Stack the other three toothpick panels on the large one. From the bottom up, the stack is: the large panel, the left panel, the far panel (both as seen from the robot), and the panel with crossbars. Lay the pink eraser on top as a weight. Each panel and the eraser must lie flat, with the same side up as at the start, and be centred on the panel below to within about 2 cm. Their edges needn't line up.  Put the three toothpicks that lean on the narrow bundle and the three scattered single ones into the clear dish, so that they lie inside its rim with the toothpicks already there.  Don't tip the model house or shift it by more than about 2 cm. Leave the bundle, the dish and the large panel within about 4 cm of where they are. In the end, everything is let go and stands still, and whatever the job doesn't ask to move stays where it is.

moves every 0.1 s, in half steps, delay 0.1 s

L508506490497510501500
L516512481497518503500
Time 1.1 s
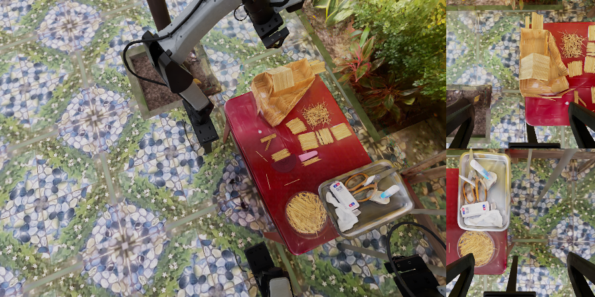C576 R608649213541590516541498409098 L537647378542589519540501408098

L539528455494542510494
L562544430491564518494
L581562405492584527494
L588568391494594532500
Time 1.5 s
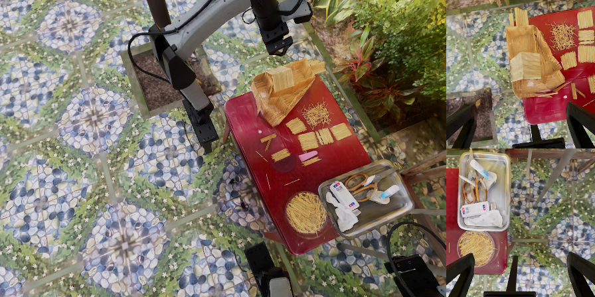C576 R608649213541590516541498409098 L546653370537593506515501401092

L591564385498598532495
L590560387503600529500
L584562391509600527495
L579568394514600525500
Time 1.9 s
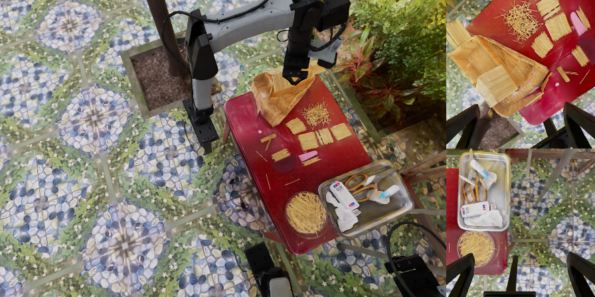C576 R608649213541590516541498409098 L561664353521597493469500405087

L568586409519598527495
L558602424524594531500
L537626450527576530495
L523640470530562527500
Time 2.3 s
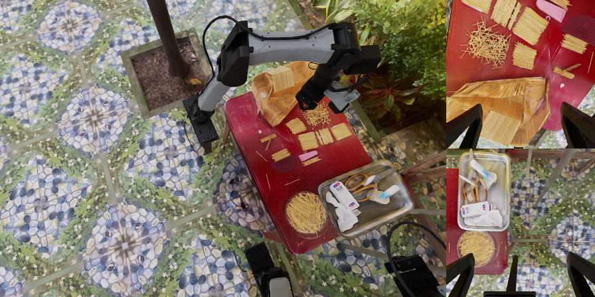C576 R608649213541590516541498409098 L575679337504600495428500431081

L504634495529538520500
L501628509526522517500
L501598513520510510500
L504572512515506506500
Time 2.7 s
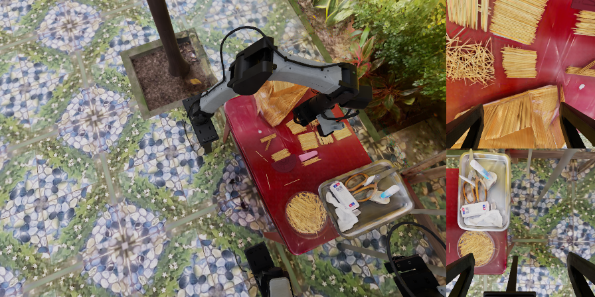C576 R608649213541590516541498409098 L576700334492599509415498447079

L502538505509504504500
L499520502506504502500
L494512500
L487512499502502507500
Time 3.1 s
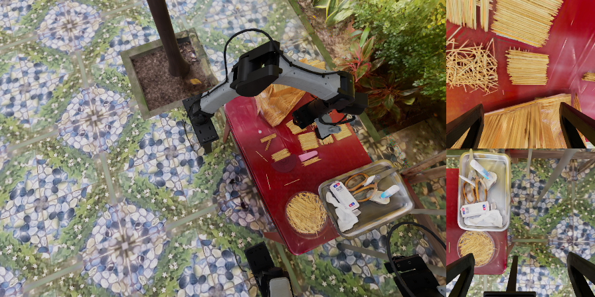C576 R608649213541590516541498409098 L578706335494599513415502448079

L486510499501502509500
L484510498501502509500
L484510498501502509500
L485510500501502509500
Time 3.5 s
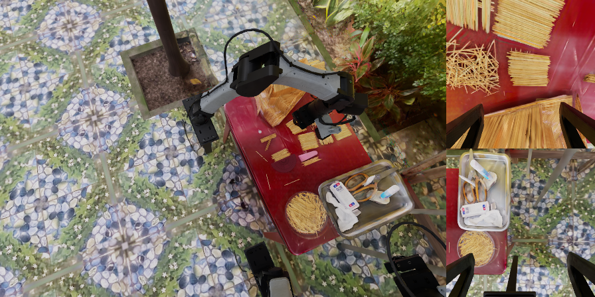C576 R608649213541590516541498409098 L578706335494599513415502448079

L487506501500500506500
L491502501
L496500500
hold
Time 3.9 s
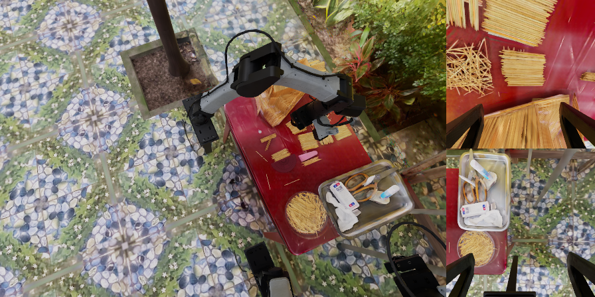C576 R608649213541590516541498409098 L576708335491599514414499448079

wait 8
L499510502
L497522503
L495538502
L497548501
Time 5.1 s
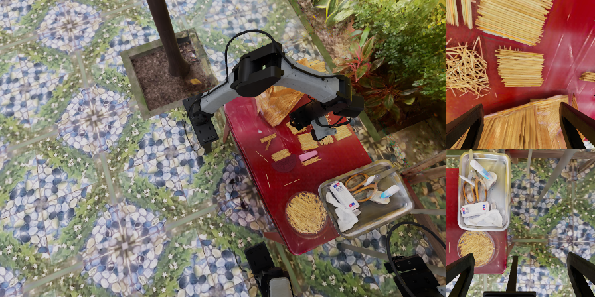C576 R608649213541590516541498409098 L574711335488598514414497448079

L504552501500498496500
L508556501500498494500
L511550500500498494500
L509548499
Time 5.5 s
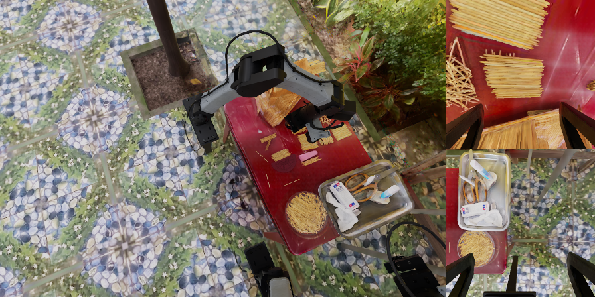C576 R608649213541590516541498409098 L573718336488598514414497448079

L509540499
L509534499
L509528499
L506524500
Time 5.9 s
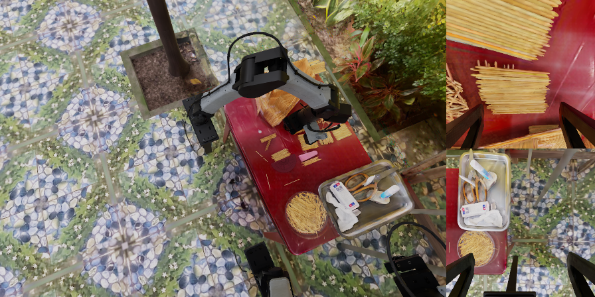C576 R608649213541590516541498409098 L573722335489598514414498448079

L504518500499498497495
L503514499499498497495
L502514501500498500494
L501514498498498499494
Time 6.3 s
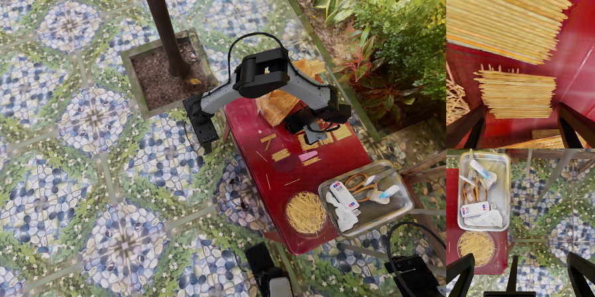C576 R608649213541590516541498409098 L574723336490598514414499448073

L501514498498498499494
L501514498498498499494
L501514498498498499494
L498514499500498500494
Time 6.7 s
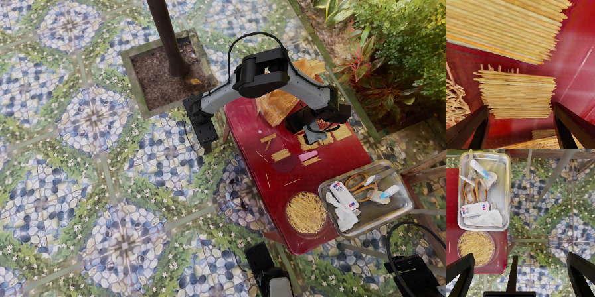C576 R608649213541590516541498409098 L574723336490598514414499448066

L498514499499498502494
L498514499499498502495
L498514499499498502495
L501502496500498500507
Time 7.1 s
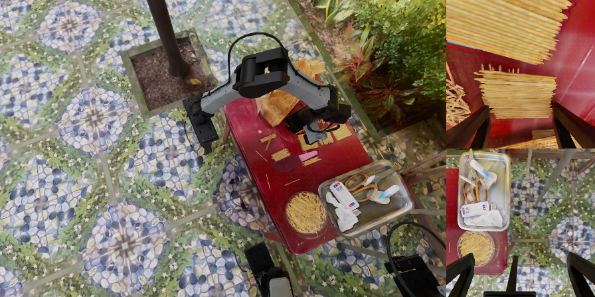C576 R608649213541590516541498409098 L574723336490598514414499448065

L504492495
L507470492
L509450493
L511438494
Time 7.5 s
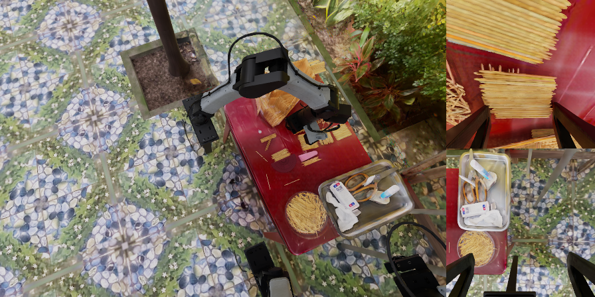C576 R608649213541590516541498409098 L574721336490598514415499448065

L507436492
L500450494
L496464494
L496472494
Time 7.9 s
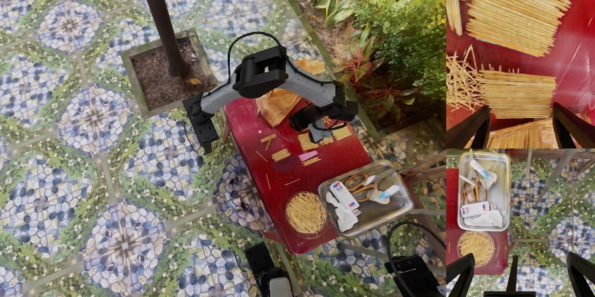C576 R608649213541590516541498409098 L575716335490598514415499447065

L500474496
L502474494
L504474495
L506476496
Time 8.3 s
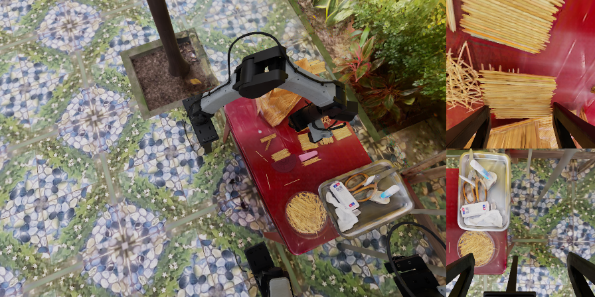C576 R608649213541590516541498409098 L575716335488598515415498447065

L506480496
L503484497
L503488499
L503492499
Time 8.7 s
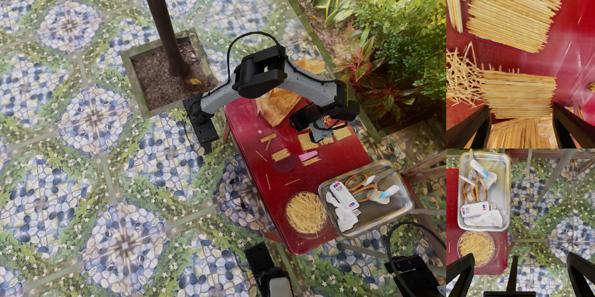C576 R608649213541590516541498409098 L575713335490598514415499447065

hold
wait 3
L509500488498510499500
L518498477498518499500
L536506448499538502500
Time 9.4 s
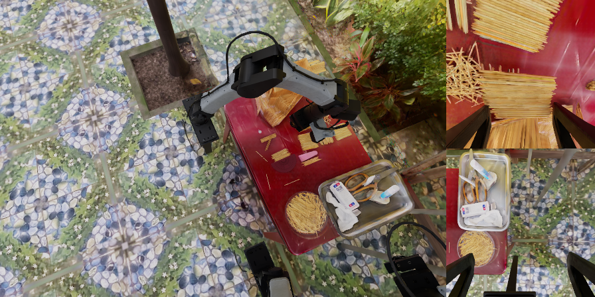C576 R608649213541590516541498409098 L576712334491599514415500448065

L548520427500556504500
L540542432501554509500
L521560452503546514500
L501568486505530515500
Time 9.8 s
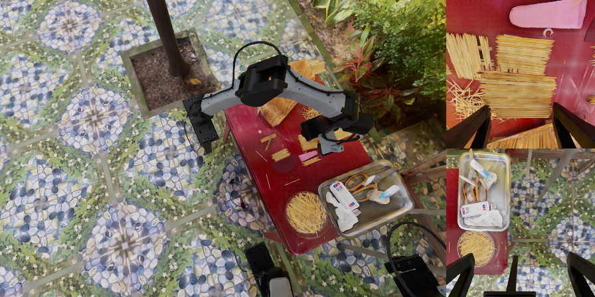C576 R608649213541590516541498409098 L585710322499599514405504469065

L499568504504516510500
L499564508503510508500
L496568509503506508500
L494562510505506509500
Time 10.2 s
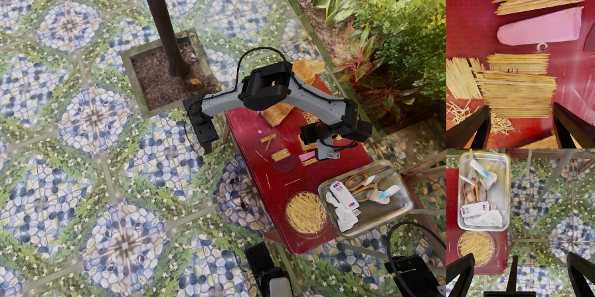C576 R608649213541590516541498409098 L585715320499599514403502477065

L494556510505504509500
L494548510505504509500
L494544510505504509500
L491544512505504509500
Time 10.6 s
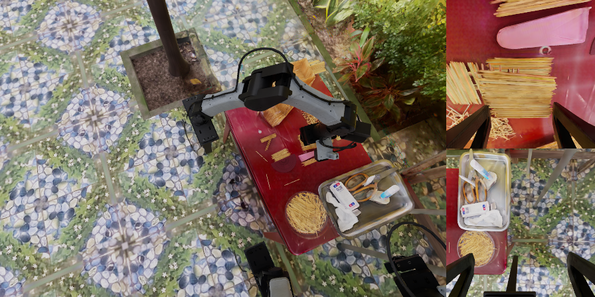C576 R608649213541590516541498409098 L586716320499599514403502477065

L491544512504504510500
L490540509505504509500
L494526509502502505500
L498508506
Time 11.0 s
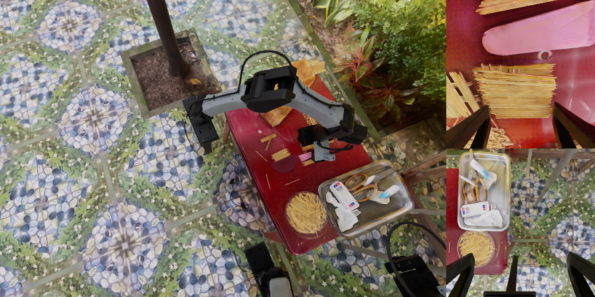C576 R608649213541590516541498409098 L584722320495599516402498479065

L503496503
L503496503
L501496503
L501496503
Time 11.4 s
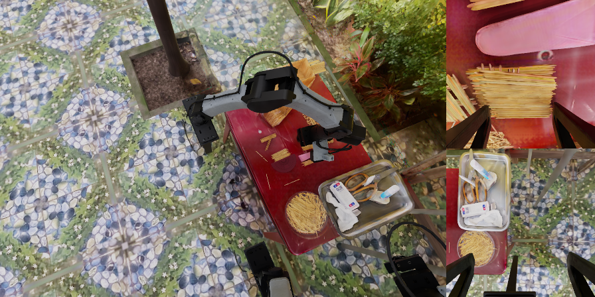C576 R608649213541590516541498409098 L585722321495599516402499479065

L501496503
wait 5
L498496499500500500515
L498498499500500500515
L498496499500500500509
